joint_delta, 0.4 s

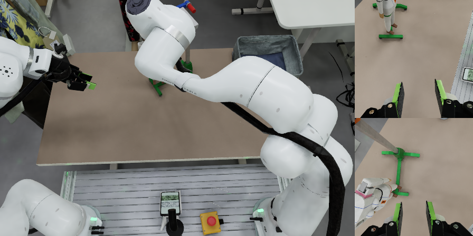R joints 54 12 -5 -79 -21 94 106, 496 -5 329, 30 -23 -93, -81 -58 -11, 40. L joints -29 -39 29 -138 -26 115 63, 414 287 304, 13 -68 -72, -86 -44 26, 50. Camera -140 -8 1093, 45 -1 -89, -4 -100 -1

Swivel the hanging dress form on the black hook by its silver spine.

R577612504601254503407501 L500500500500500500500499
